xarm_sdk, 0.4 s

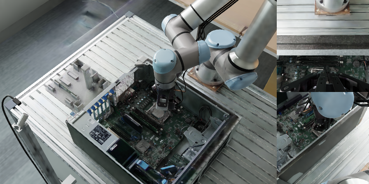R 301 -30 67, -14 0 -99, 1 100 0, 0. Camera 923 356 1153, -44 -38 -81, -65 76 0
arm.set_servo_cartesian([301.4, -30.4, 67.0, 180.0, -7.9, 179.4])
arm.set_gripper_position(3)

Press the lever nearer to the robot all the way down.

arm.set_servo_cartesian([300.6, -23.8, 55.8, 179.8, -8.1, 179.4])
